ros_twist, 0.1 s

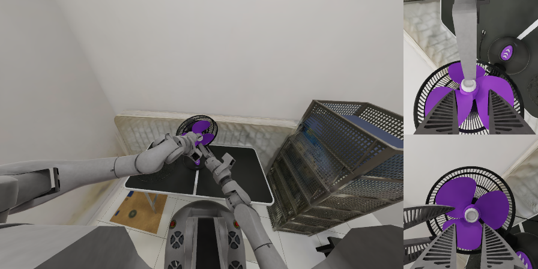R 398 11 307, 91 41 0, 27 -59 -76, 54. L 423 61 346, 79 -21 -57, -28 71 -65, 67. Base. Camera -108 24 811, 78 0 -62, 0 -100 0

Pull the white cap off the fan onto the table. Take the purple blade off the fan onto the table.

right_twist: {linear: {x: 0.125, y: 0.028, z: 0.016}, angular: {x: 0.01, y: -0.03, z: -0.01}}
right_gripper: {position: 0.054}
left_twist: {linear: {x: 0.101, y: -0.030, z: -0.055}, angular: {x: 0.00, y: 0.00, z: 0.00}}
left_gripper: {position: 0.067}
cmd_vel: {linear: {x: 0.000, y: 0.000}, angular: {z: 0.00}}
